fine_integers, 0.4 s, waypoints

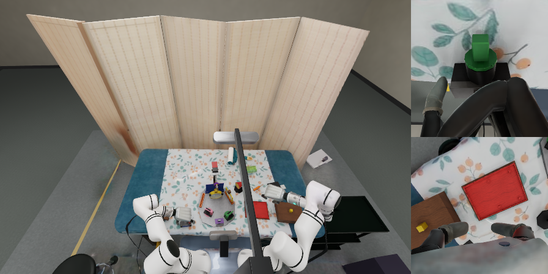R 327 -328 184, -1 -1 -100, 52 86 -1, 32, tips 1 94 117, -11 125 144, -15 84 77, -31 79 71, -50 84 67. L 252 214 29, -49 -3 -87, 5 -100 0, 89, tips 33 75 140, 45 150 142, 39 79 81, 55 75 68, 71 79 61. Camera -112 74 1216, 70 -1 -72, -2 -100 -1
32700,-32815,18440,-8399,-30159,133,3207,113,9394,11746,-1090,12477,14403,-1464,8365,7750,-3133,7877,7109,-4987,8394,6684,25168,21372,2875,30228,796,-7991,8874,3309,7510,14004,4488,15042,14183,3873,7935,8055,5475,7466,6805,7063,7880,6145

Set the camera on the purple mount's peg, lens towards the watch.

32697,-32819,18437,-8398,-30160,125,3654,117,9409,11719,-1091,12408,14386,-1464,8365,7750,-3132,7878,7105,-4987,8394,6684,25140,21252,2720,30130,1013,-8192,2659,3157,8129,13615,4734,13976,14256,3873,7936,8054,5474,7466,6805,7063,7880,6145
